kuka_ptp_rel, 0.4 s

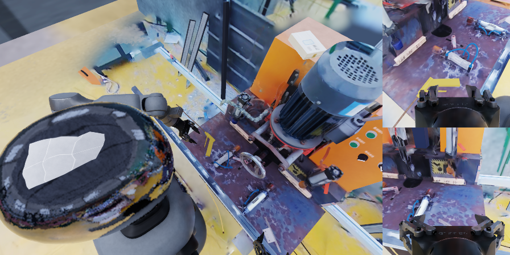R joints -121 72 70 136 21 -33 -37, 305 -326 168, 79 24 -57, 28 -96 -2, 102. L joints 124 -34 -63 -136 -33 41 31, 305 221 147, 45 -47 -76, -75 -66 -4, 59. Camera 52 -110 1016, 26 40 -88, 84 -54 0

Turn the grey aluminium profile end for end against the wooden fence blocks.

L: PTP_REL {A1 2.00, A2 35.14, A3 5.68, A4 0.08, A5 -26.48, A6 -0.84, A7 -22.63}
L: GRIP(58.3)
